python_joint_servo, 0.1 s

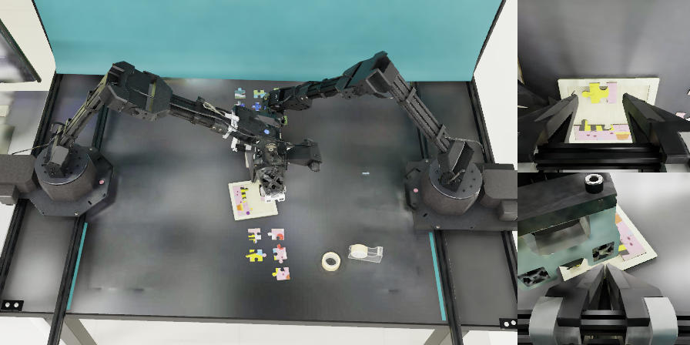R joints -28 50 -6 -117 -84 45, 41 10 15, -89 21 -41, 23 97 1, 0. L joints 0 37 -9 0 63 -11, 3 -26 26, 0 1 -100, -98 -20 -1, 45. Camera -773 -23 1254, 56 1 -83, 3 -100 0
right.servo_j([-0.491, 0.864, -0.112, -2.039, -1.458, 0.783])
right.gripper.move(0.000)
left.servo_j([-0.003, 0.637, -0.156, 0.005, 1.100, -0.200])
left.gripper.move(0.045)

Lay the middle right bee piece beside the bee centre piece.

right.servo_j([-0.495, 0.870, -0.104, -2.057, -1.441, 0.790])
left.servo_j([0.002, 0.638, -0.137, 0.005, 1.081, -0.202])
left.gripper.move(0.046)
